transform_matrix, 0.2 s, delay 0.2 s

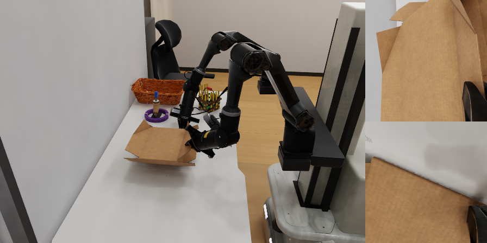R 410 -14 20, 15 61 -77, -92 -21 -34, 0. L 351 253 136, 60 -59 -54, -63 6 -77, 3. Camera 276 1183 758, 9 -87 -49, -99 -11 0
right matrix: 0.372 -0.916 0.151 0.410 -0.761 -0.208 0.614 -0.014 -0.531 -0.343 -0.775 0.020; gripper: 0.000
left matrix: -0.484 -0.634 0.603 0.351 -0.808 0.060 -0.585 0.253 0.335 -0.771 -0.542 0.136; gripper: 0.003

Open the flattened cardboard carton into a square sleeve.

right matrix: 0.381 -0.914 0.139 0.406 -0.755 -0.221 0.617 -0.011 -0.533 -0.341 -0.774 0.019
left matrix: -0.489 -0.640 0.593 0.347 -0.790 0.035 -0.613 0.207 0.371 -0.768 -0.522 0.159; gripper: 0.000
